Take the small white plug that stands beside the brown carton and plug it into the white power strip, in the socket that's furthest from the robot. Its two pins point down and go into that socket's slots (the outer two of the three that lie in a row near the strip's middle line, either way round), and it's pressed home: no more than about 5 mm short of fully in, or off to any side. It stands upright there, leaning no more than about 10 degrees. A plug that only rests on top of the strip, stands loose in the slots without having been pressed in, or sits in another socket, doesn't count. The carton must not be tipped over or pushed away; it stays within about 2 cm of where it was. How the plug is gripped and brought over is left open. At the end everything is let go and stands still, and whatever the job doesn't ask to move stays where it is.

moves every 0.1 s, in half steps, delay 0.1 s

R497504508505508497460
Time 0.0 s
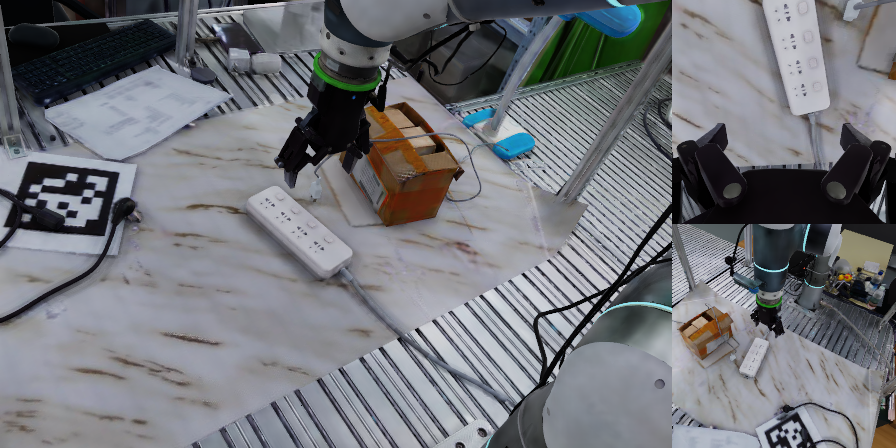C544 R529658422501600498415500447095e592507334

R492506515512516497460
R487512515515518495460
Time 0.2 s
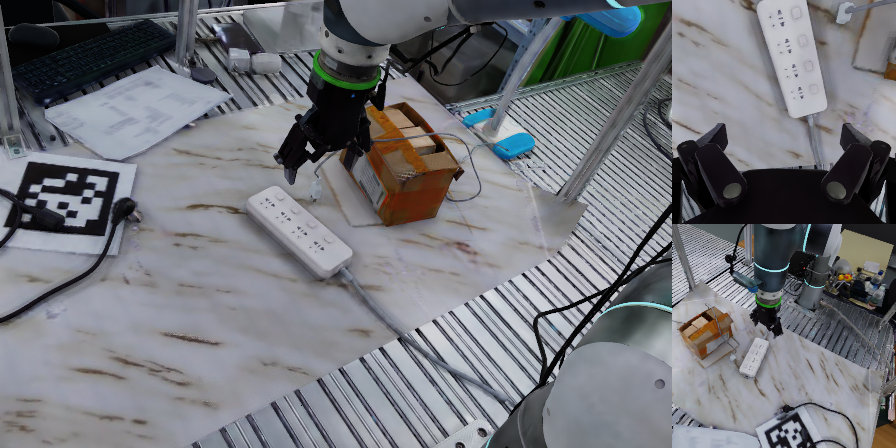C544 R529658425501600502413502451087e592507334

R488518512517520494467
R491518504513514494483
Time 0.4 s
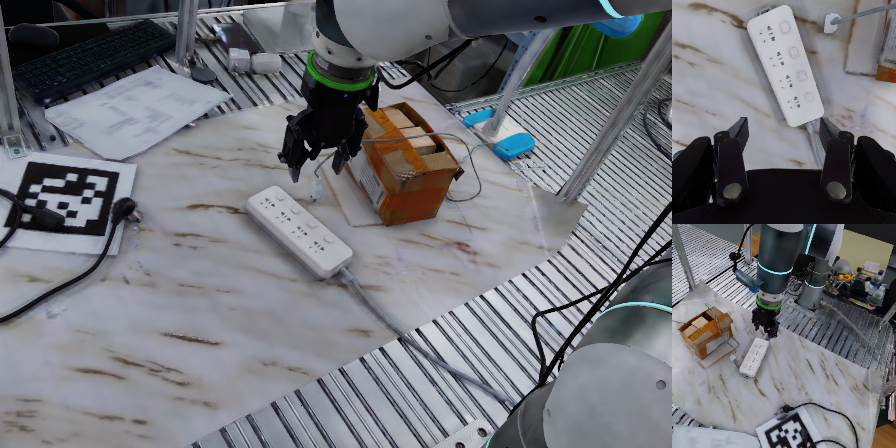C544 R527658428503600508409506459059e592507334

R493520503513514494493
R491518513516520492500
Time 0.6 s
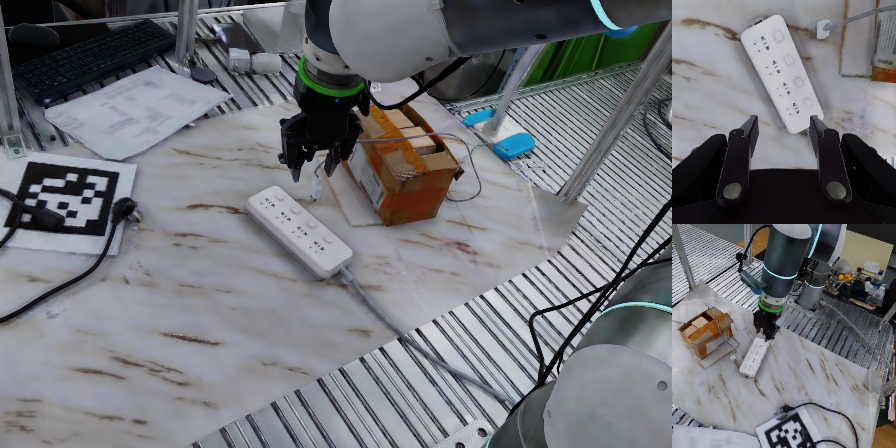C544 R527659429506599513407510466046e591507334

R490518507513514494500
R490520507513514494500
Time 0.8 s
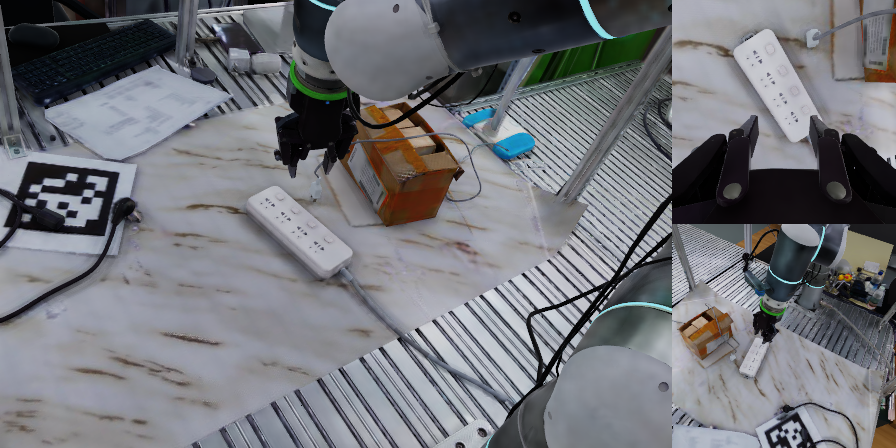C544 R526660431508598518405513473047e590507335

R493518517514522493500
R495518512513516494500
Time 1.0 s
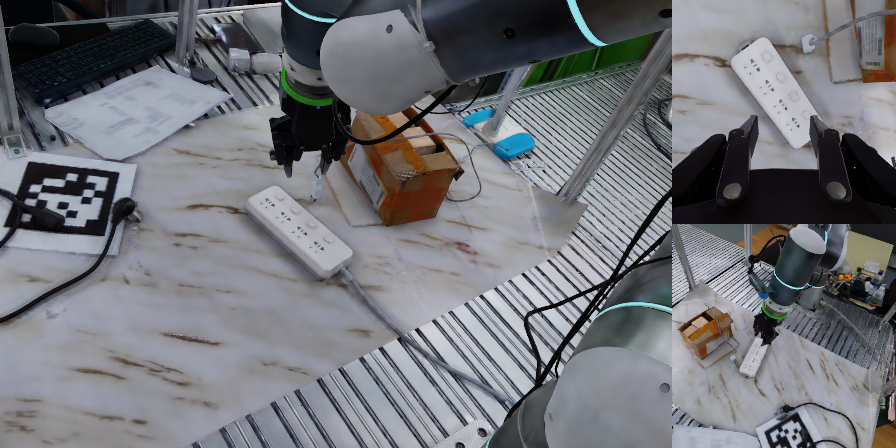C544 R525661432511597522403516479047e588507336

R495518513513516494500
R495518518517522494500
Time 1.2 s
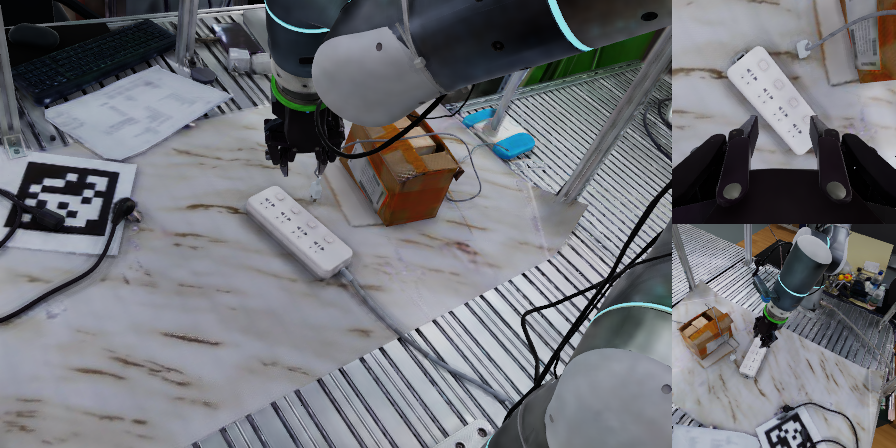C544 R524662434515595526403519487047e585508338

R496518515513516494500
R498520514512516492500
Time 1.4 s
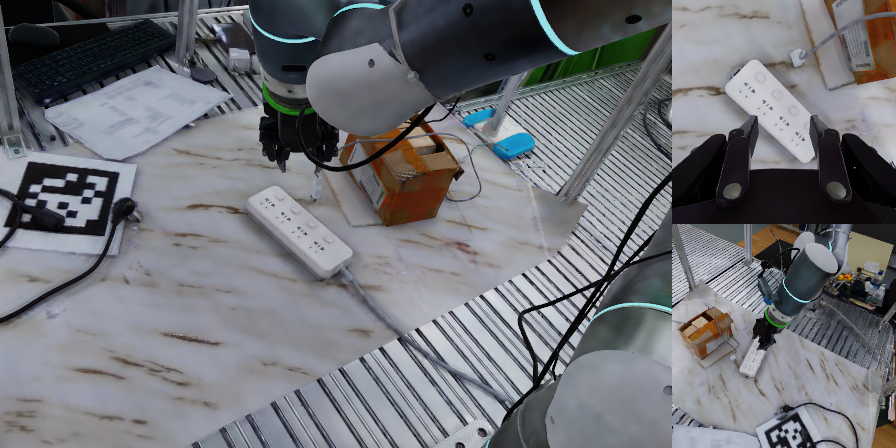C544 R523664437519593531402521498047e582509339

R497518521516522492500
R491516518513516494500
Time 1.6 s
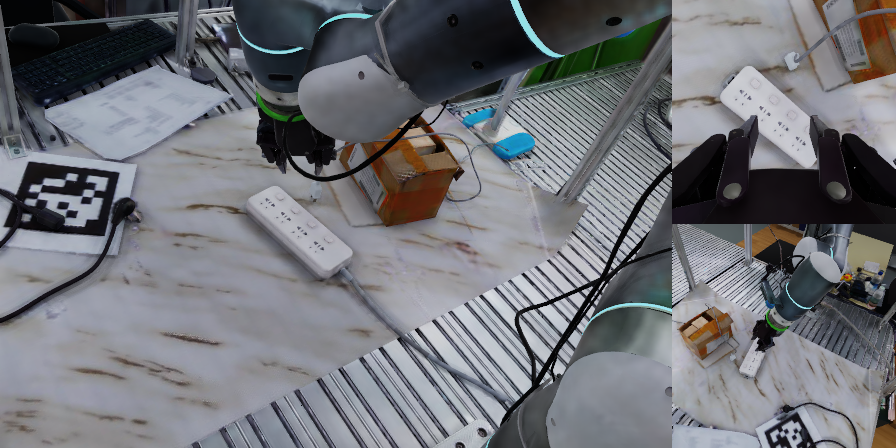C544 R524665439524591534403523507047e579510341

R493516517513516494500
R496516524517522494500
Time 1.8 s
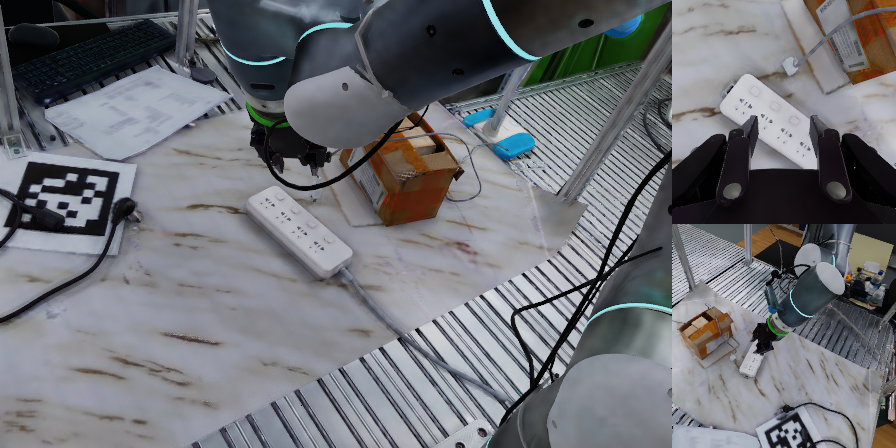C544 R523667440528589537404524514047e574511343

R493514521515516495500
R494516519514516493500
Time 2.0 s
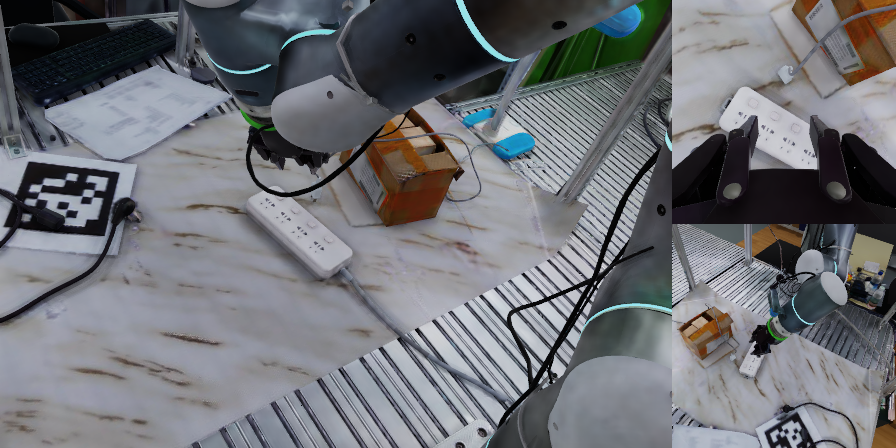C544 R523668442532586540406525523047e570512344

R497518521517522494500
R493516521514518493500
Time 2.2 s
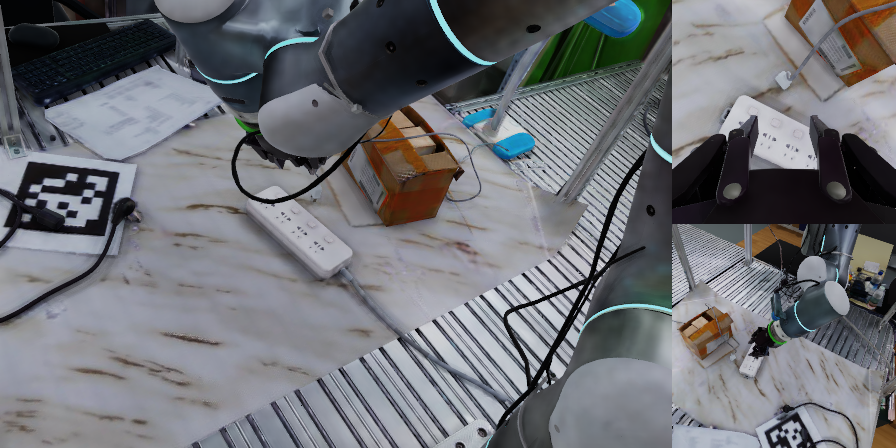C544 R523669444536584542408525529047e567513345

R494516521514518493500
R494516525517522494500
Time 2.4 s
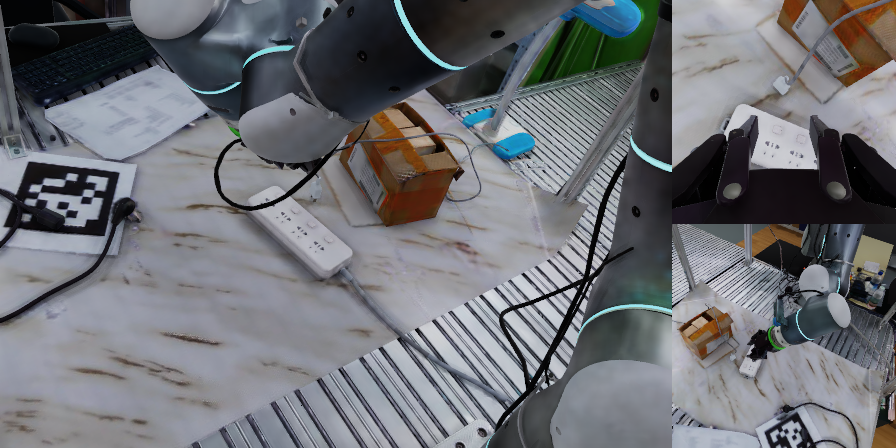C544 R523671446542580544412525540047e560516347

R494516521513516494500
R494518521515516495500
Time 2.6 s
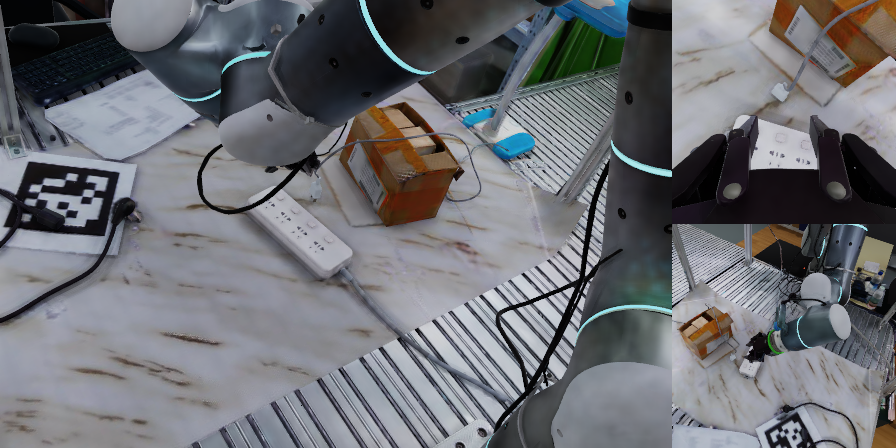C544 R523672448546577544415524546047e556518348

R498518523520522495500
R498518519514518493500
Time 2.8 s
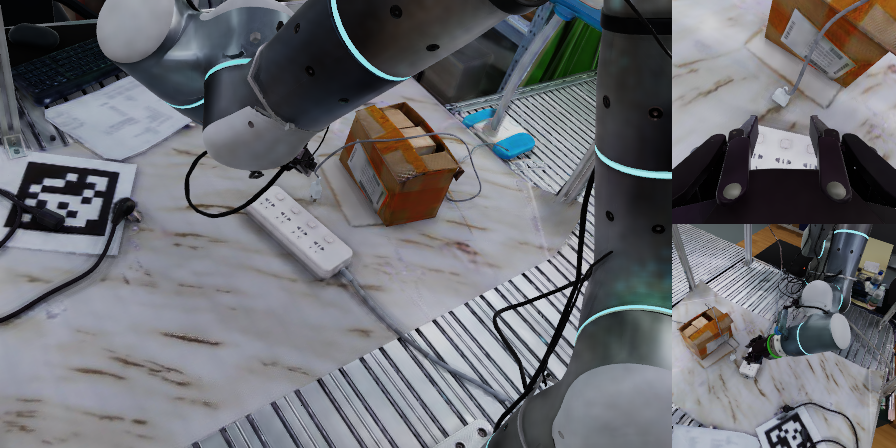C544 R523674450551573546419522555047e550522349

R498520519514518493500
R499518521517522494500
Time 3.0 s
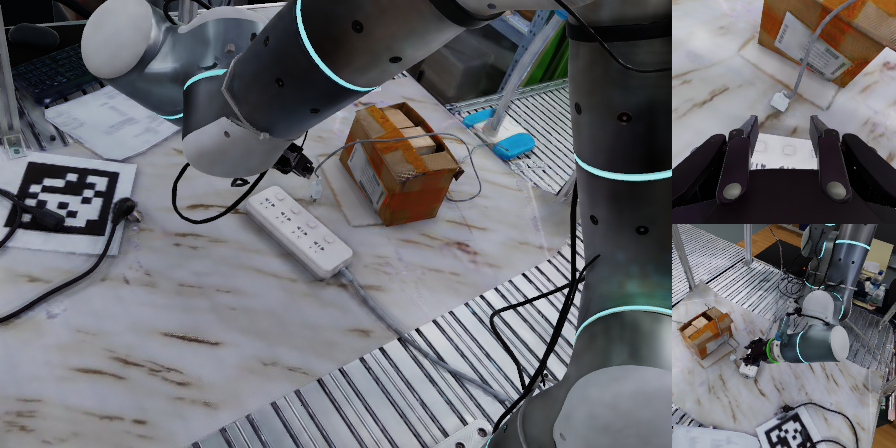C544 R524675451556569545424521562047e543526350

R500518518515518495500
R498518519515516495500
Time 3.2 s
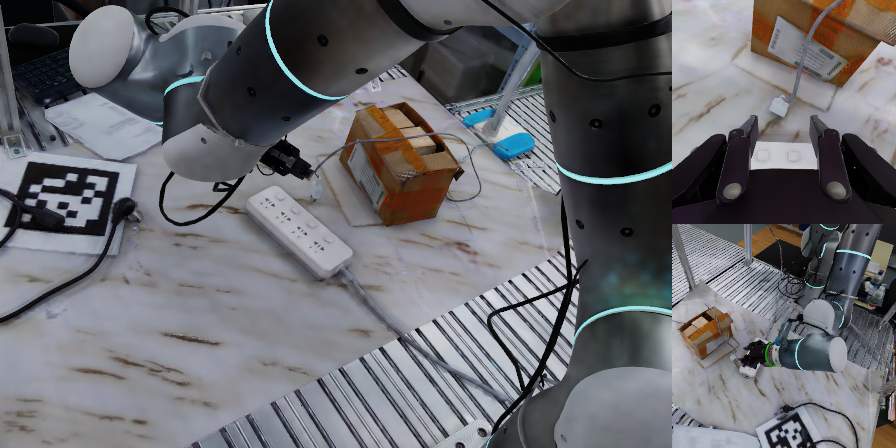C544 R525677453561566545430519568047e538530351

R503516516515518495500
R502518517515518495500
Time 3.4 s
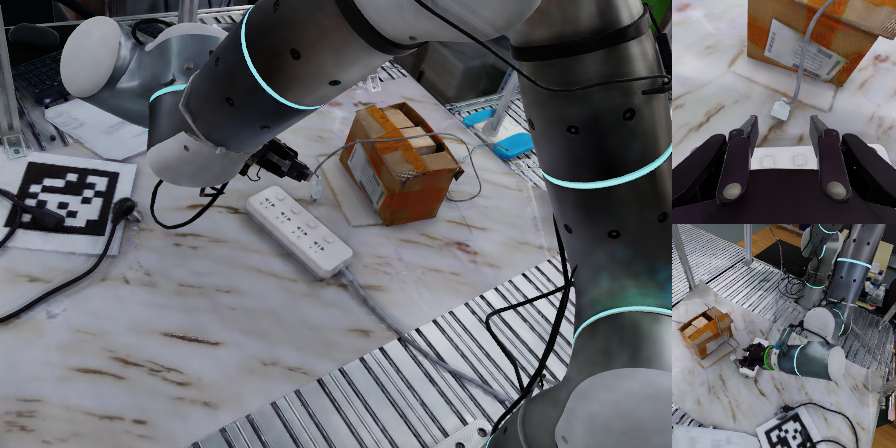C544 R526679454565562544434516574047e533534352

R497510512510510497500
R497510512507510497500
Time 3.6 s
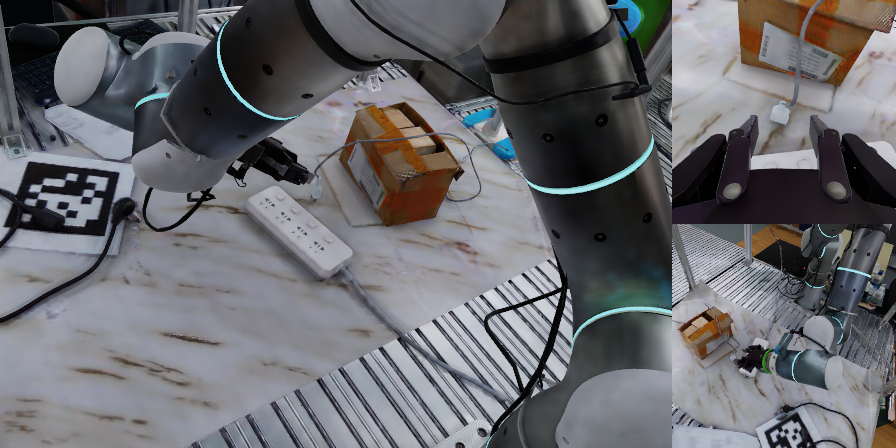C544 R526680455568559543439514578047e529538352

R503510510510514497500
R503512514512514497500
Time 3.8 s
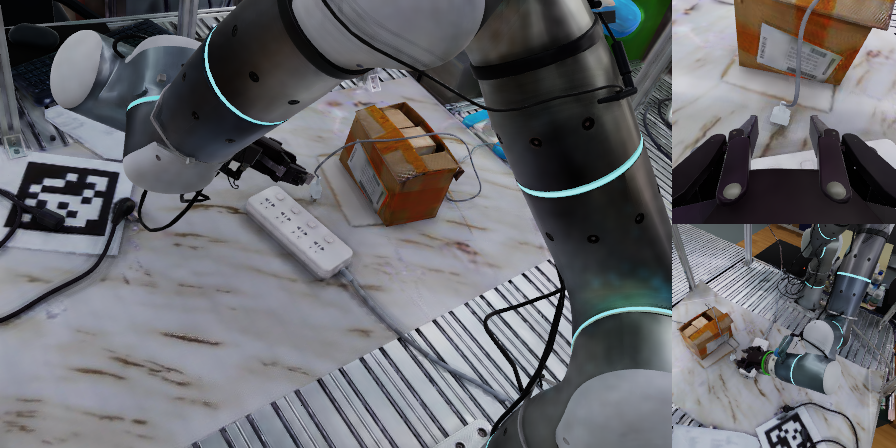C544 R527681456571557542442512581047e526541353

R503512510512512497500
R498508510508508498500
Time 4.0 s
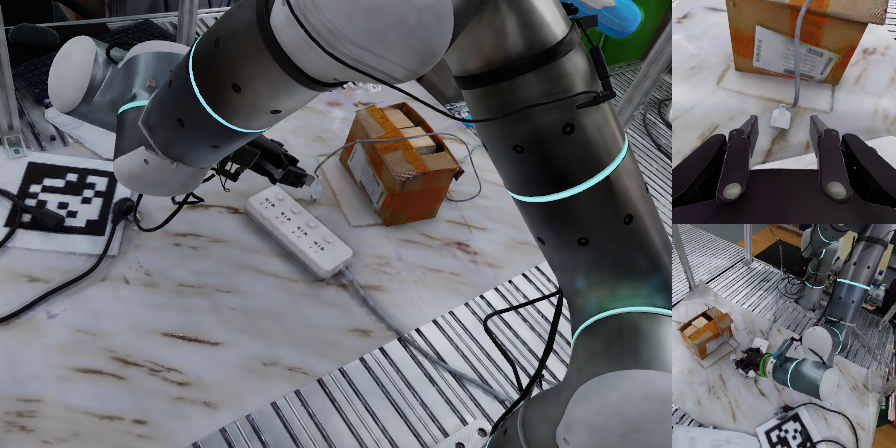C544 R528682457573555540447510584047e523544353

R499508507507508497500
R503508507508510498500
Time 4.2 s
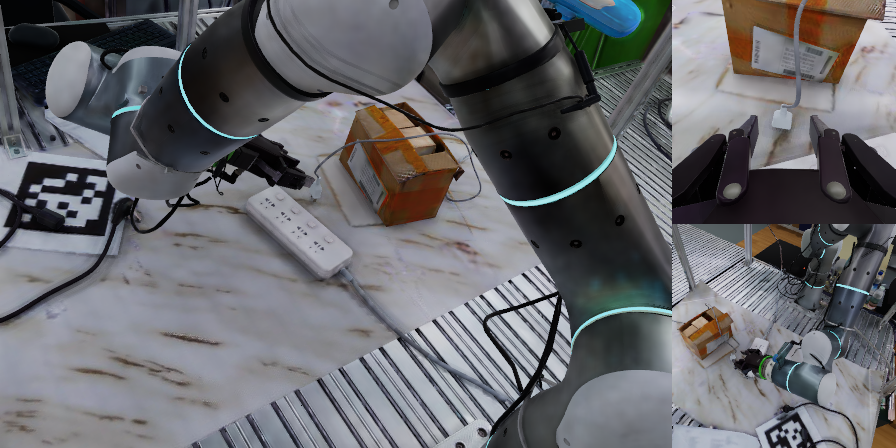C544 R528683457575553539449508586047e521547353

R502508508508508498500
R503506505505506497500
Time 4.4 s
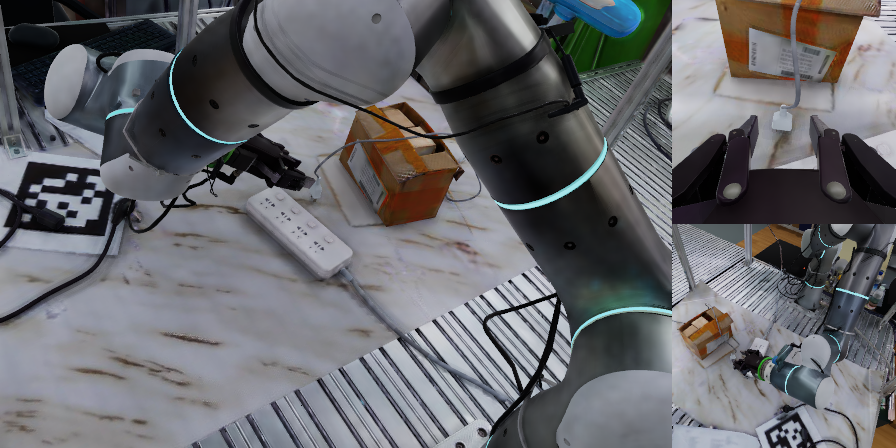C544 R529684457576552538452506587047e520549354

R501506506505506497500
R500506504506506499500
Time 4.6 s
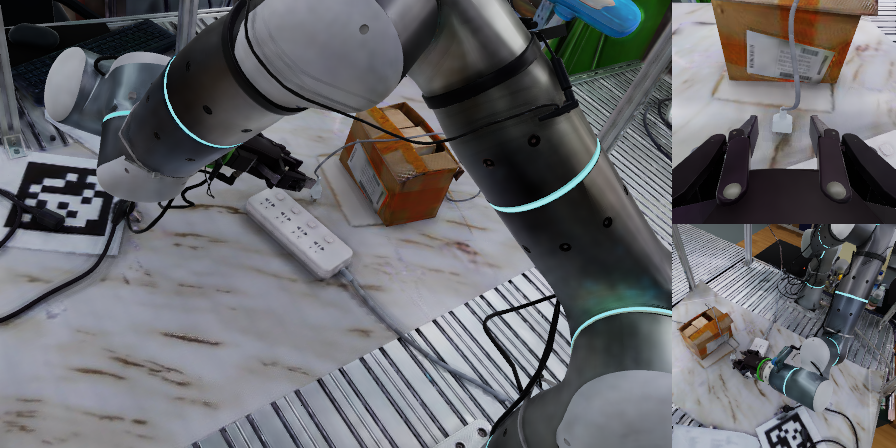C544 R529684458578550537454505589047e518552354

R500504504506506499500
R500504504504506500500
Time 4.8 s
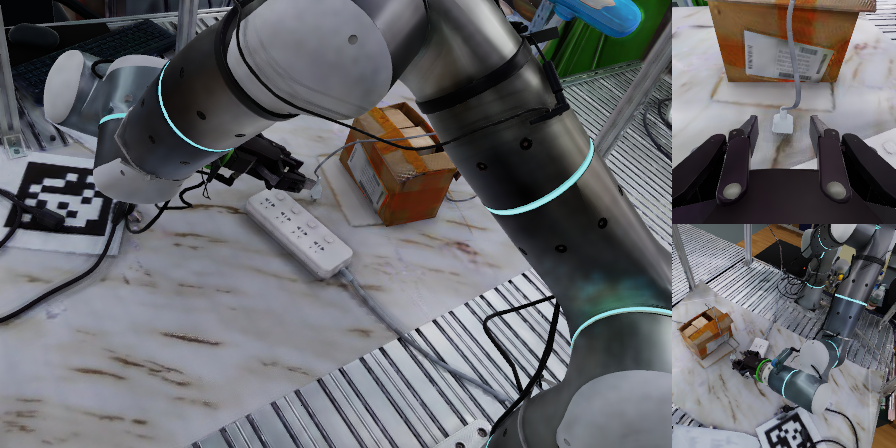C544 R530685458579549536456503590047e517554354

R500504504504506498500
R500502504
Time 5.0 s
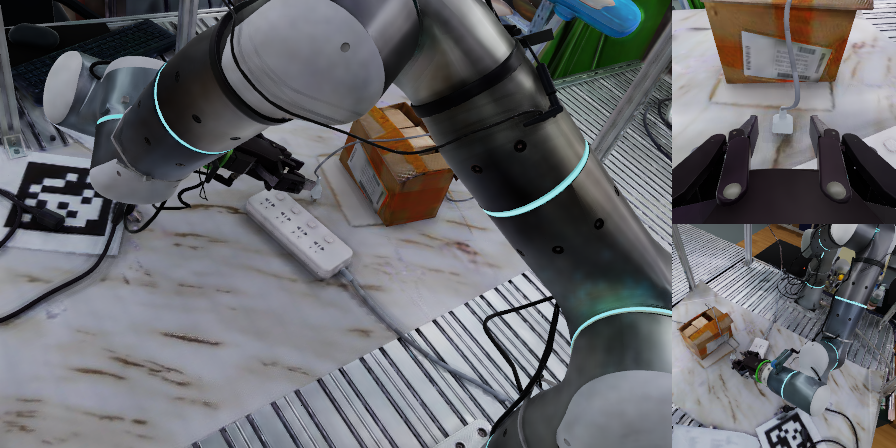C544 R530685458580549536458503591047e516555355

R500504504
R502504504
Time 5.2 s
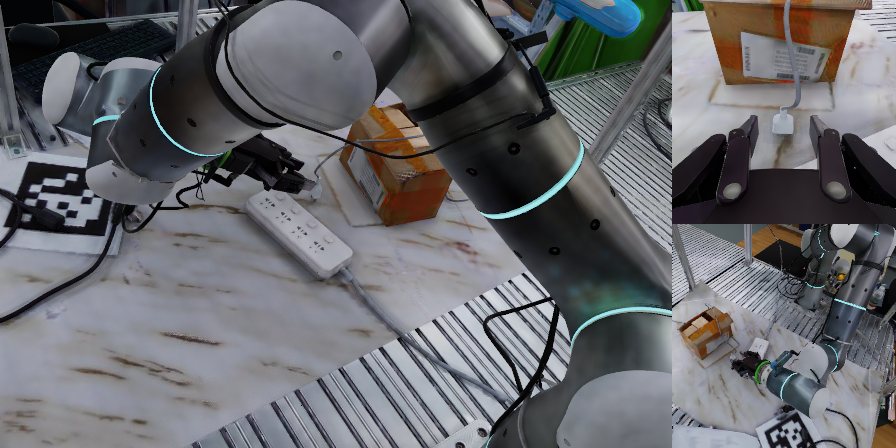C544 R530686458581548535459502591047e515556355

R504504505503502501500
R506504504
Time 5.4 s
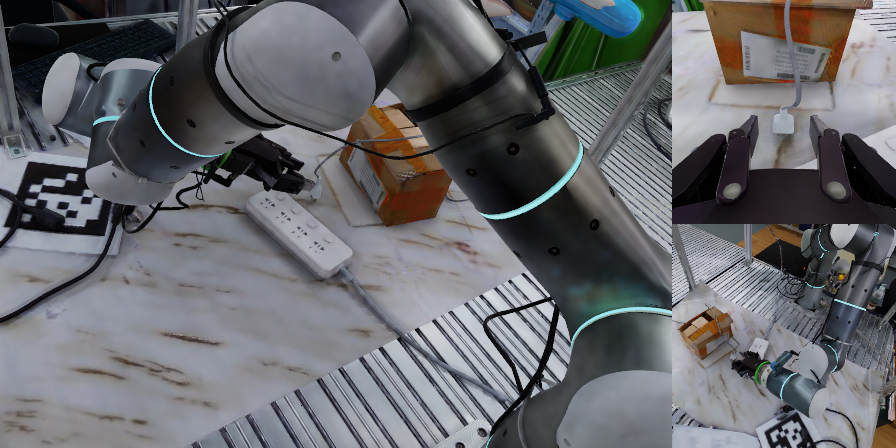C544 R530686459581548535459502591047e515557355

R506504504
R506504504502502499500
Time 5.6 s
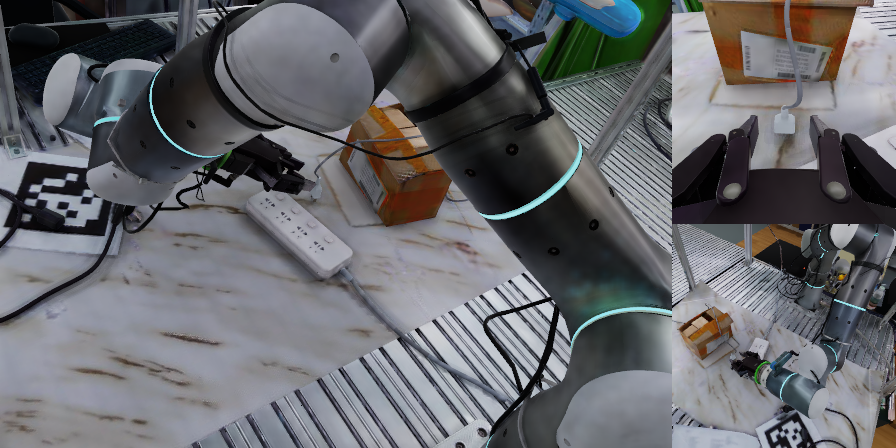C544 R530686459581548535459501591047e515557355

R508506503
R508506503
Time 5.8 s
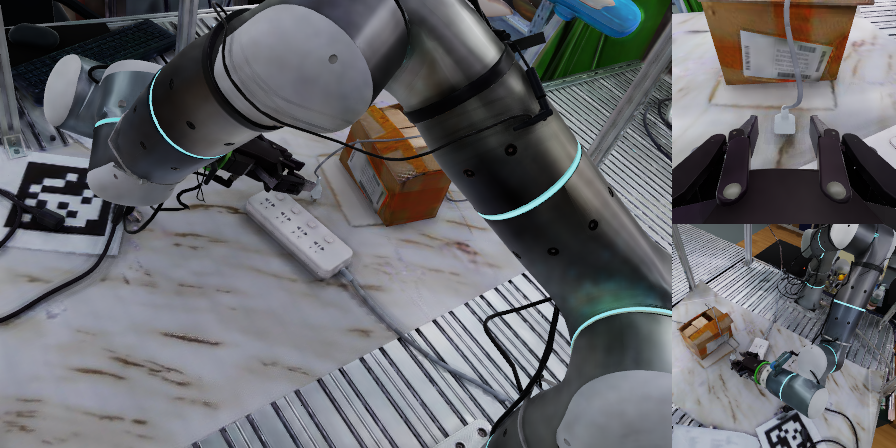C544 R530687459581547535460501592047e515557355

R504502503
R504500503
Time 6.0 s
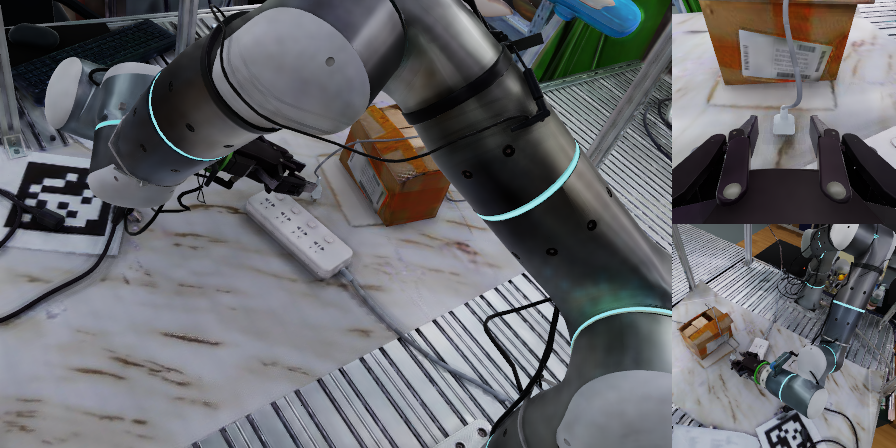C544 R531687459581547535460501592047e515558355

hold
hold
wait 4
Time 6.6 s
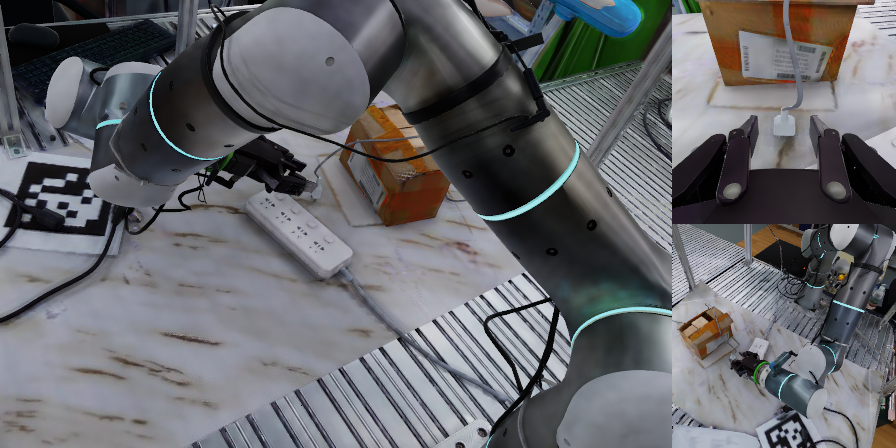C544 R531687459581547535460501592047e515558355

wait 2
R505506502
R511510504502502499500
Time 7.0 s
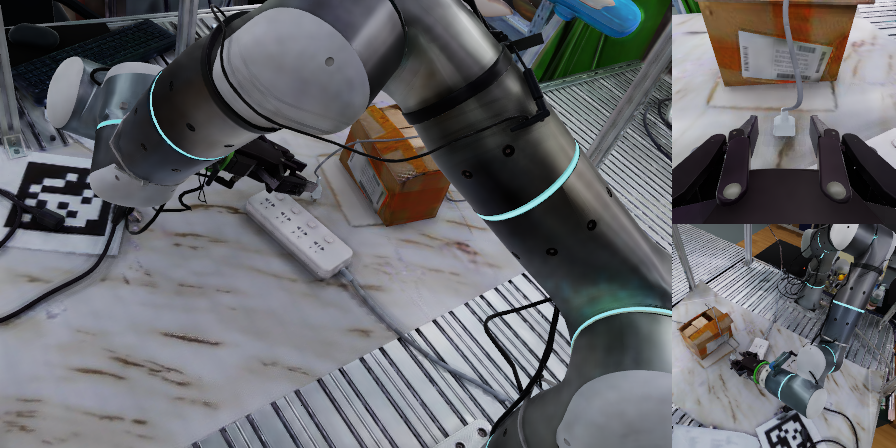C544 R531687459581547535460500592047e515558355

R516510506
R513510505
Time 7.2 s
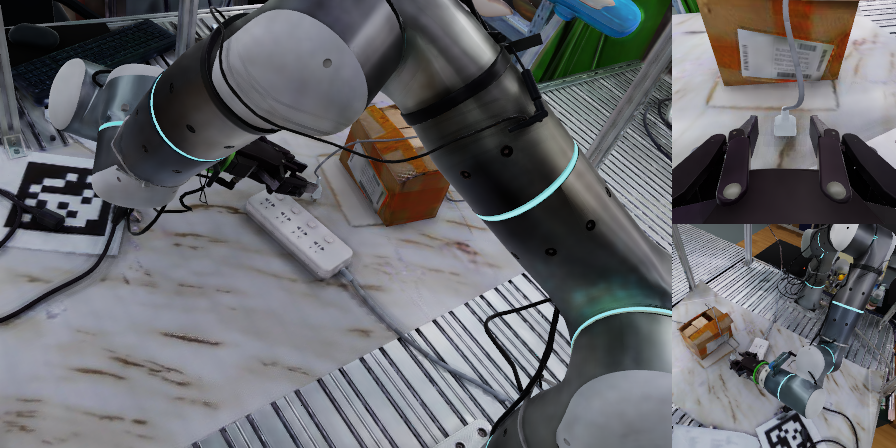C544 R532688460581547535461500592047e515559356

R512510505
R511508504
